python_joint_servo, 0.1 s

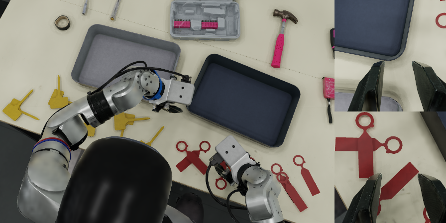R joints 2 -51 12 -32 9 49 43, 211 -145 49, 36 48 -80, 84 -54 5, 42. L joints -50 23 -42 8 8 41 -60, 309 -7 73, 16 -56 -81, -99 -6 -15, 33. Camera 15 -63 925, 29 9 -95, 30 -95 0
right.servo_j([0.037, -0.889, 0.202, -0.566, 0.152, 0.854, 0.752])
right.gripper.move(0.042)
left.servo_j([-0.871, 0.401, -0.725, 0.135, 0.132, 0.718, -1.045])
left.gripper.move(0.033)

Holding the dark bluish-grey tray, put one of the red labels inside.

right.servo_j([0.002, -0.861, 0.273, -0.592, 0.140, 0.910, 0.737])
right.gripper.move(0.041)
left.servo_j([-0.954, 0.318, -0.778, 0.261, 0.141, 0.679, -1.063])
